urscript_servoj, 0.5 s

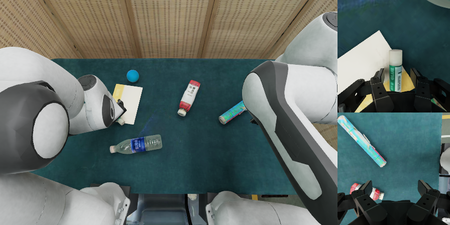R joints 0 -41 -1 -154 0 112 45, 327 -257 319, -1 2 -100, -100 4 1, 85. L joints -14 10 15 -161 -16 170 99, 366 278 32, 1 -1 -100, -79 61 -1, 50. Camera 83 -9 856, 37 4 -93, 7 -100 -1
servoj([-0.0072, -0.7208, -0.0187, -2.6798, 0.0063, 1.9544, 0.7924]) # right
rq_move(0) # right
servoj([-0.2368, 0.1712, 0.2560, -2.8033, -0.2756, 2.9656, 1.7271]) # left
rq_move(106) # left

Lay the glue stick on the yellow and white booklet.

servoj([-0.2308, 0.1874, 0.2459, -2.7902, -0.2912, 2.9670, 1.7387]) # left
rq_move(118) # left
